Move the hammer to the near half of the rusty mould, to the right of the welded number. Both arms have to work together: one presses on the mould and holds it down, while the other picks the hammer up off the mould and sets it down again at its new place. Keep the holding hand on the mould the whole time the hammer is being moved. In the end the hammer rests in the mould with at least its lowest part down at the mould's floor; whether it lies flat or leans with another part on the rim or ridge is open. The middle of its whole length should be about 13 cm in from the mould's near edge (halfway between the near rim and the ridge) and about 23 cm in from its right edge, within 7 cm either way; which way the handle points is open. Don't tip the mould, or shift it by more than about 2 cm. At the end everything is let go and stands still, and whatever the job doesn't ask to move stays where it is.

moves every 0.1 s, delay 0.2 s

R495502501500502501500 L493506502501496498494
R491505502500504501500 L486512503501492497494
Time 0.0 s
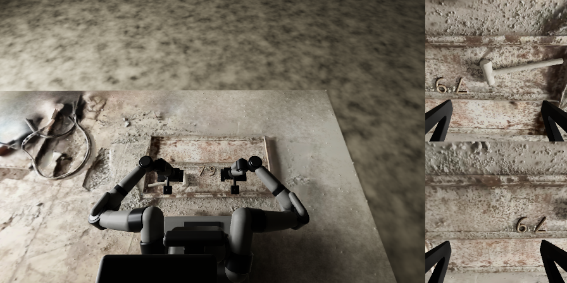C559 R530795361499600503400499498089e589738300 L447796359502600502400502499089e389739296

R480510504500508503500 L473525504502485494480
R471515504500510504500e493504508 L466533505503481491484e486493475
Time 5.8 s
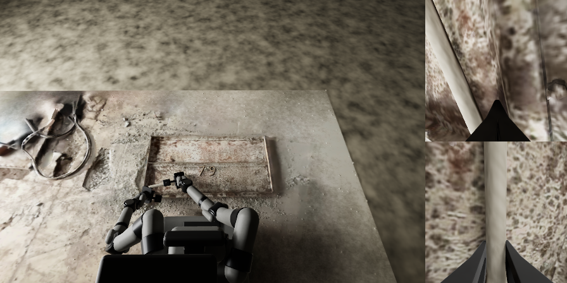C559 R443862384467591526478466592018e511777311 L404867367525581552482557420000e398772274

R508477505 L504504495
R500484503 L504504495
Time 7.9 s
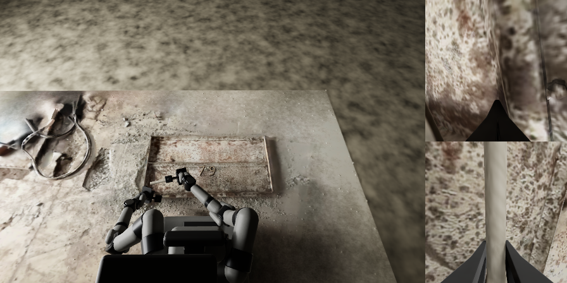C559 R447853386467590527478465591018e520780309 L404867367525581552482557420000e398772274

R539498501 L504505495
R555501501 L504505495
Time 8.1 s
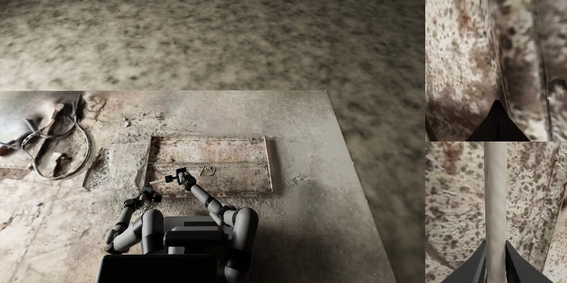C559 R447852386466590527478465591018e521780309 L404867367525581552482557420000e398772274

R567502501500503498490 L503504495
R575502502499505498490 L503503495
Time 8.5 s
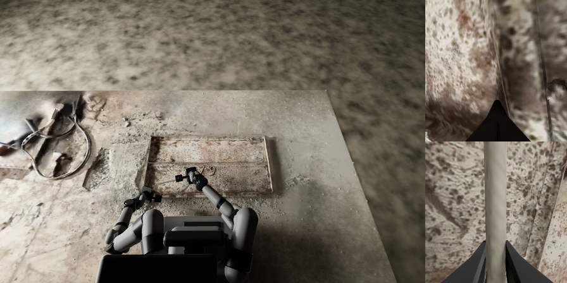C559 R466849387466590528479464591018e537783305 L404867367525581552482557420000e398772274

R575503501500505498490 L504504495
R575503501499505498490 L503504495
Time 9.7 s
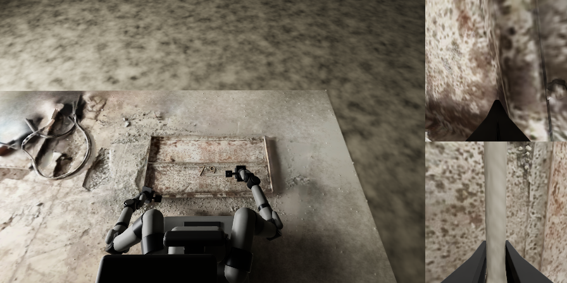C559 R544852393471590532495466594018e572774294 L404867367525581552482557420000e398772274

R539511508502503499490 L504503496
R524515507502502499490 L503504495
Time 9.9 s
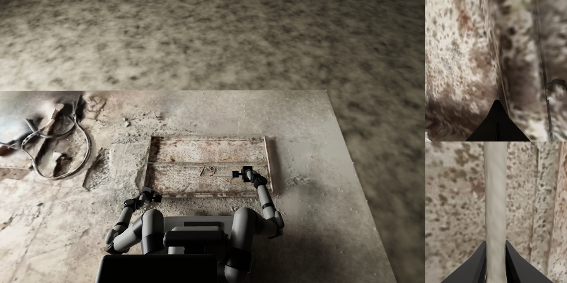C559 R555855393472591531497467594018e573773295 L404867367525581552482557420000e398772274

R509513504 L503504495
R505508502 L503504495
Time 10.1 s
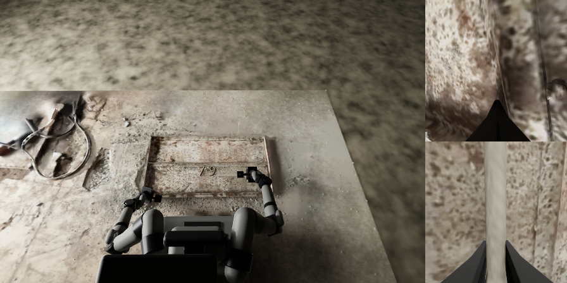C559 R561858394473591532498466594018e571772298 L404867367525581552482557420000e398772274

R508503501 L503504495
R510502498 L504504495
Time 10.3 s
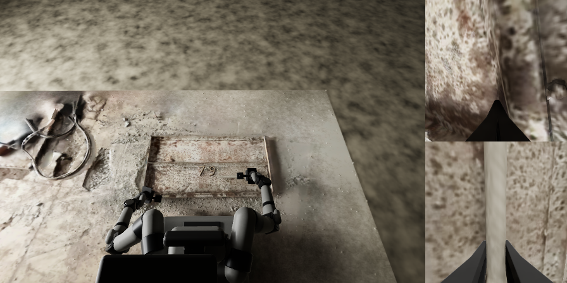C559 R560862393472591531497467594018e569773300 L404867367525581552482557420000e398772274

R510502496 L504504496
R510503495 L503504495
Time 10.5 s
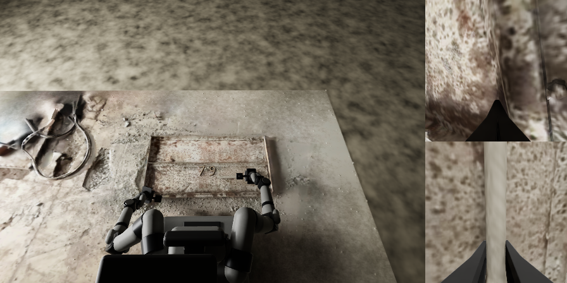C559 R560863393472590532498466594018e569773300 L404867367525581552482557420000e398772274

R510503496 L503504496
R511502497 L503504496
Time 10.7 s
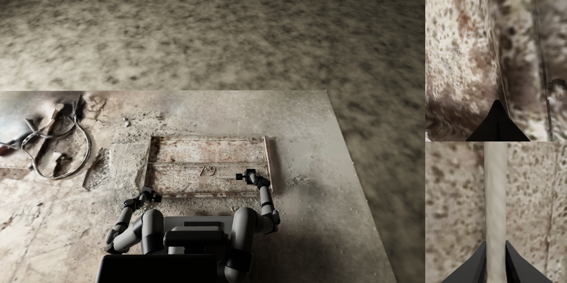C559 R559863393471590533498465594018e568774299 L404867367525581553482557420000e398772274

R511502497501501498528 L503503496
R511501497500501498528 L503502497
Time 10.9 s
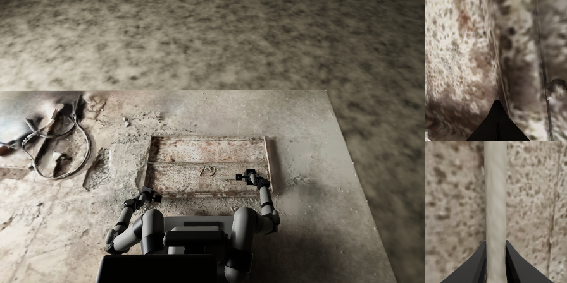C559 R559864392471590533498465594018e568774299 L404867367525581553482557420000e398772274

R511502496500502498524 L503503496
R513505493498502498505 L503503496
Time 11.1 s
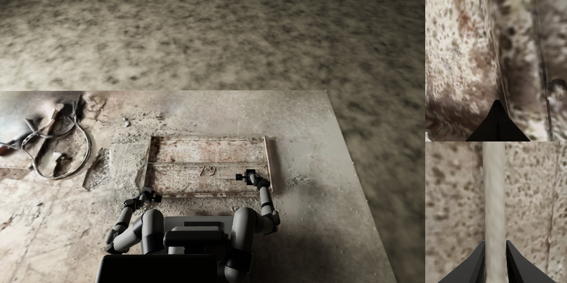C559 R558863393471589534498464593030e568774299 L404867367525581553482557420000e398772274

R513507490498502498500 L503504496
R513508490497502498500 L503504496
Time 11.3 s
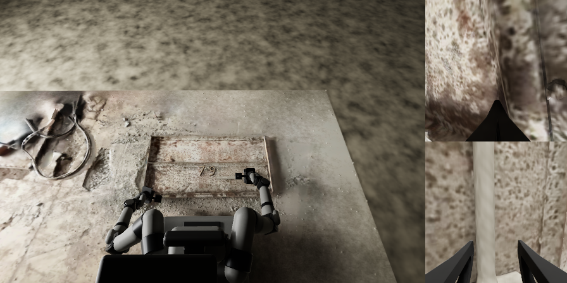C559 R558861394471589536497462593044e569774299 L404867367525581553482557420000e398772274

R513509490497502498500 L503503496
R514503488497502499510 L503502497
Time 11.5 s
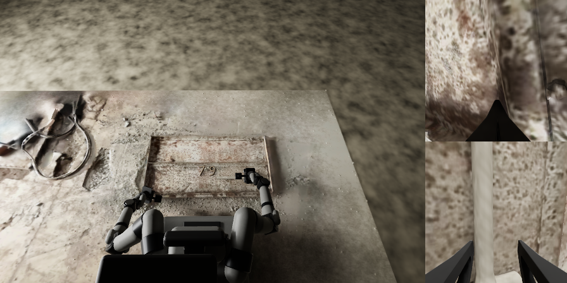C559 R558861395471589536497462592044e569774299 L404867367525581553482557420000e398772274

R516498485497502499510 L503503496
R520488481497501498519 L502500498
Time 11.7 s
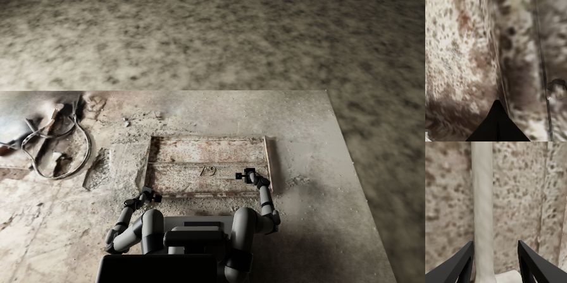C559 R558861395471589536497462592046e569774299 L404867367525581553482557420000e398772274

R524484475497502497515 L501497500
R526480473496502497522 L502482500
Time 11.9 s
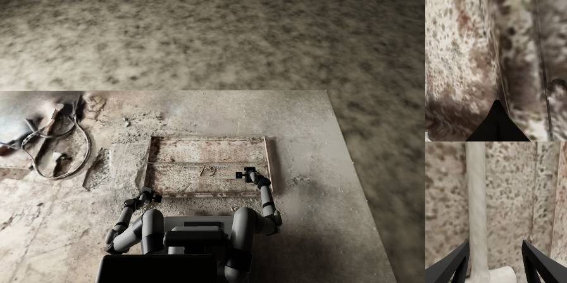C559 R558857395470588537498461592055e571773296 L404867367525581553482557420000e398772274

R528479473496502497515 L500467500
R526482476496502497517 L495457502500500501540
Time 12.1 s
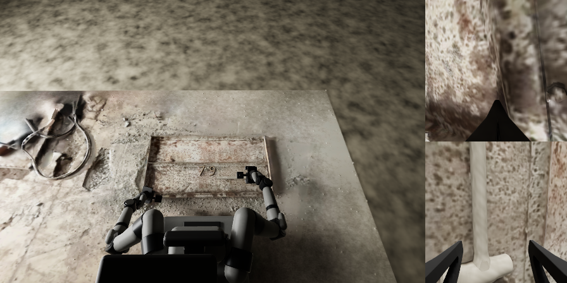C559 R560851392470588537498461592069e576771292 L406866366526581552482557420000e397771273

R523486478496501497511 L490456503500499502540
R517495482496501497506 L493464502500500502540
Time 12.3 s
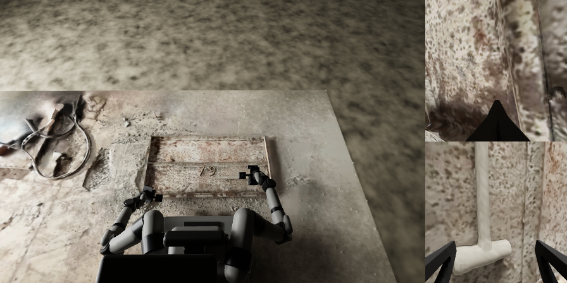C559 R562845390470588537498461592081e581768287 L407859366528581551483557420004e393767271

R516500486497502497500 L496473500500500501540
R513505488497502498500 L496487499499500501540
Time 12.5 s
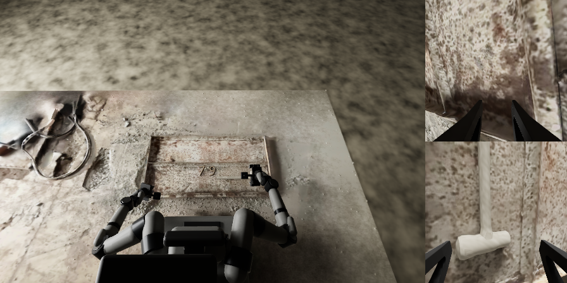C559 R564841387470588537498461592088e584766285 L406850367527581552483557420036e389761269

R512507490497502498500 L497494501500500501533
R511508492497502498500 L497496503501500501516
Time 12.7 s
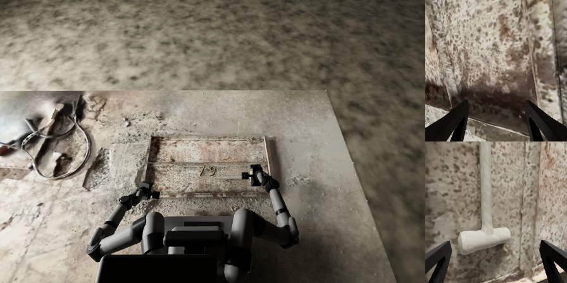C559 R565840387471588536498461592088e585765284 L406847366527582551482556419065e387757269

R511507492497502498500 L498496504501499500505
R511507492497501498500 L497495505
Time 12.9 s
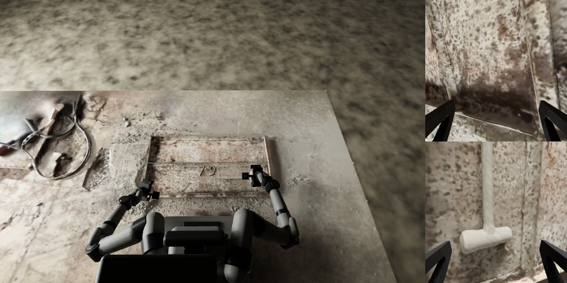C559 R565840386471589536498461592088e586765284 L406847365527582551482556419086e386756269

R511507492497501498500 L497495506
R511507492497501498500 L497495506
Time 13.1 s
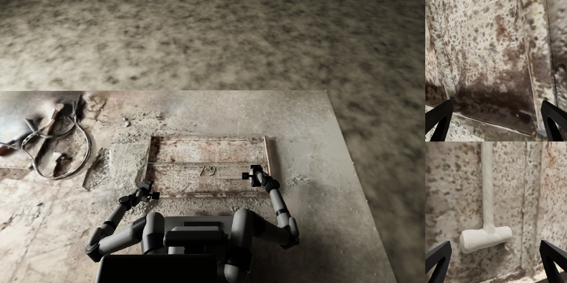C559 R565840386471589536498462592088e586765284 L406847365527582551482556419089e386756269

R511508492497502498500 L497494506
R511508492497502498500 L497494506
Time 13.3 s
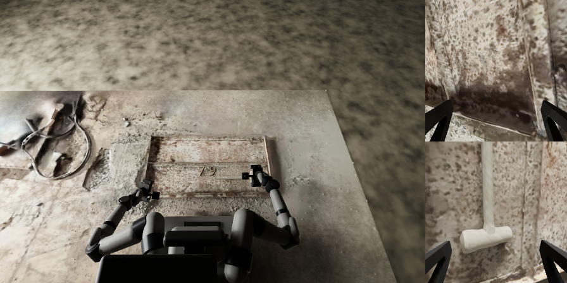C559 R565840386471589536498462592088e586765284 L406847365527582551482556419089e386756269

R511507492497501498500 L497495506
R510507492497501498500 L497495506
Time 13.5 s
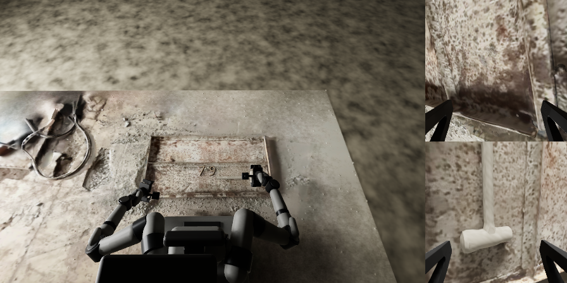C559 R565840386471589536498462592088e586765284 L406847365527582551482556419089e386756269

R511508492497502498500 L497494506
R511508491497502498500 L497494506
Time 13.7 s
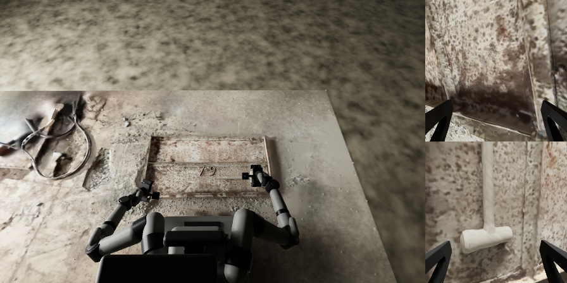C559 R565840386471589536498462592088e586765284 L406847365527582551482556419089e386756269

R510508492497501498500 L497495506
R511507492498501498500 L497494506
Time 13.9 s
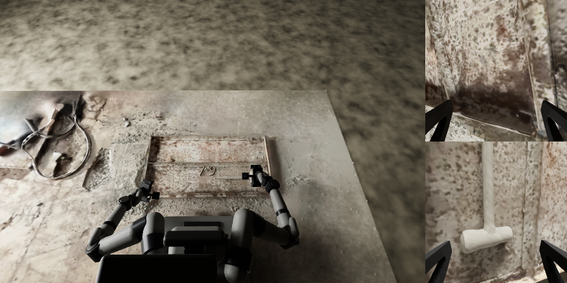C559 R565840386471589536498462592088e586765284 L406847365527582551482556419089e386756269

R510507492498501498500 L497494506
R511508492497502498500 L497495506
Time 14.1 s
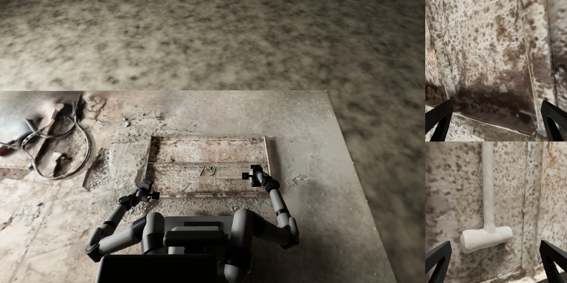C559 R565840386471589536498462592088e586765284 L406847365527582551482556419089e386756269

R512507493497502498500 L497495506
R511507493498501498500 L497494506
R510507492498501498500 L497494506
R511507492497502498500 L497495506
R511507493497502498500 L497495506
R511507493498501498500 L497494506
done
